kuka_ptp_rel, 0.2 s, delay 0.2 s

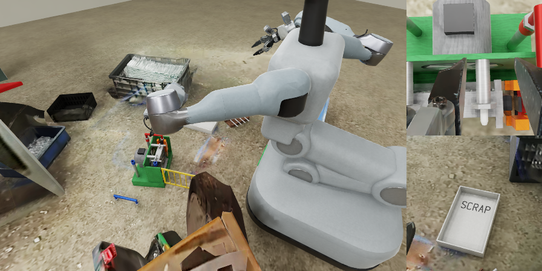R joints -133 51 109 123 51 -33 -52, 303 -437 543, 74 33 -58, 42 -91 1, 101. L joints -21 -54 82 -91 -142 -4 -62, 591 195 292, 46 18 -87, 37 -93 0, 32. Camera -36 773 1090, 34 -62 -71, -88 -48 0

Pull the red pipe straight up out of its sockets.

L: PTP_REL {A1 0.32, A2 -1.54, A3 -0.22, A4 0.65, A5 -0.18, A6 -0.66, A7 -0.58}
L: GRIP(31.9)
